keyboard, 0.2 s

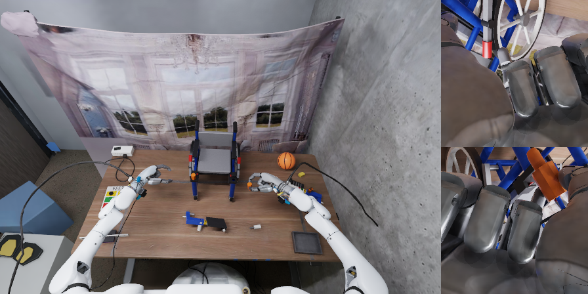R 179 954 615, -74 67 0, -5 -6 -100, 18, tips -51 -143 232, -50 -171 233, -25 -138 135, -4 -141 131, 14 -147 123. L -241 1004 696, 74 64 18, -23 0 97, 57, tips -67 130 222, -67 199 223, -30 148 123, -9 149 120, 11 155 112. Camera 1244, 3 74 67, 100 -3 0

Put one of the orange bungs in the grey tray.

R> d37 f18 s35 k3 e1 l7 x18 L> z3
